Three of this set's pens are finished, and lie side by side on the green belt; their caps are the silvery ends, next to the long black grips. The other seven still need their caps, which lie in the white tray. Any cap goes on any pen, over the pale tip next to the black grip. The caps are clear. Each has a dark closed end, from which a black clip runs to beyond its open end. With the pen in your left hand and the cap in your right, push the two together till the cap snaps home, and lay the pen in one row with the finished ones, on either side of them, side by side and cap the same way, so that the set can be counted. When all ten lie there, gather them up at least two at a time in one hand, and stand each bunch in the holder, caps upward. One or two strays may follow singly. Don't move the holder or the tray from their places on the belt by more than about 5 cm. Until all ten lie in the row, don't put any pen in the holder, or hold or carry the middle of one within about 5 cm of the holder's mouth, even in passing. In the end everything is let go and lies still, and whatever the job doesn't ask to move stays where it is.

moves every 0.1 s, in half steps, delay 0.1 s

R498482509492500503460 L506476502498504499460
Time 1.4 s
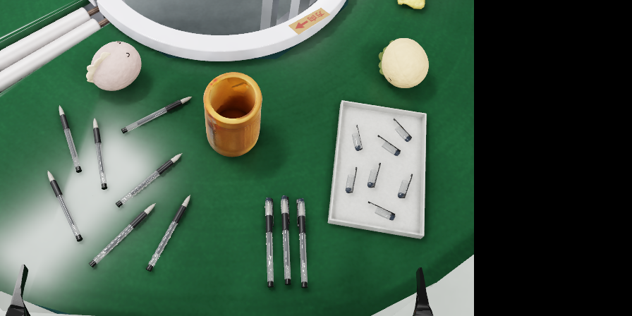C563 R569666298496507600400509495084 L423669298505507600400497505083

R495466514486498507460 L512452505500506497460
R491460529474498512460 L525458517487512497460
R487462539466498515476 L536472526474518496473
R485474548460500516489 L545492531464520495486
R484484555457500516500 L549502532460520494500
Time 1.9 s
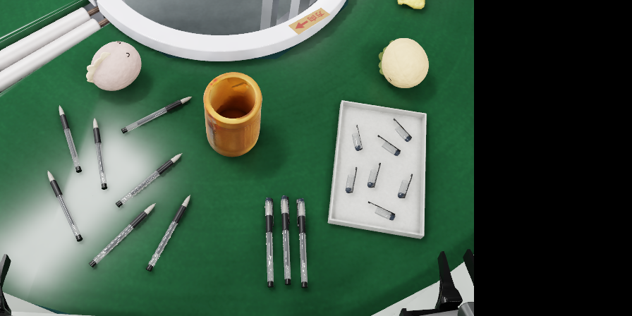C563 R568662302495523597400503494027 L427665300512517598401498512024

R482492561458502514500 L552508535460520497500
R479498567458504514500 L556512536460520497500
R477506572458506511500 L561516537459518499500
R477512575458508509500 L562520535459516501500
R480522575458510506500 L562526535461514506500
